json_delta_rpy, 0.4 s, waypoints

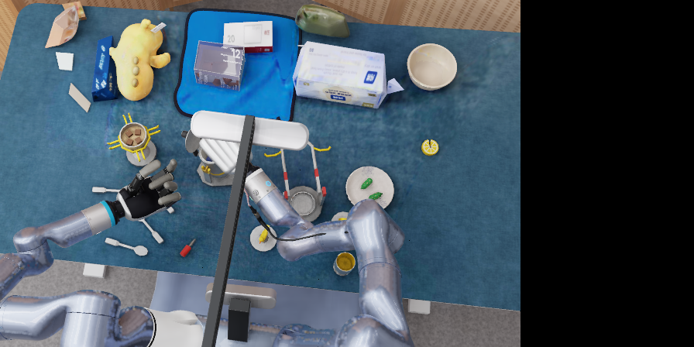R 465 99 155, 48 27 -83, 39 78 49, 43, tips -17 95 123, -32 134 138, -27 82 75, -44 82 67, -61 88 57. L 355 200 227, 82 -15 56, 40 -54 -74, 34, tips 33 92 116, 58 127 135, 54 83 87, 90 89 99, 80 91 59. Camera -82 -48 1505, 32 3 -95, 11 -99 0

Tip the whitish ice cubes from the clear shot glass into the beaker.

{"right": {"position": {"x": 7.4, "y": -21.7, "z": 16.5}, "rotation": {"roll": 7.6, "pitch": 9.4, "yaw": -2.0}, "grip": 0.00, "thumb": {"thumb_x": -0.1, "thumb_y": -0.2, "thumb_z": 0.2}, "index": {"index_x": 0.0, "index_y": -0.2, "index_z": 0.0}}, "left": {"position": {"x": 15.3, "y": -4.2, "z": 5.0}, "rotation": {"roll": 12.3, "pitch": -13.1, "yaw": -4.1}, "grip": 0.30}}
